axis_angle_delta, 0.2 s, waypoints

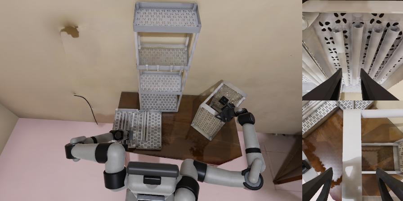R 452 -401 348, 35 45 -82, 77 -64 -2, 69. L 369 206 64, 38 0 -93, -3 100 -1, 29. Camera -133 -1 1373, 53 4 -85, 8 -100 1

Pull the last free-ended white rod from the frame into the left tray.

right position: -0.7 -0.7 2.5; rotation: 0.16 -0.72 0.67 0.7; gripper: 7.0
left position: 1.4 0.6 4.5; rotation: 0.99 0.15 -0.02 1.2; gripper: 3.0
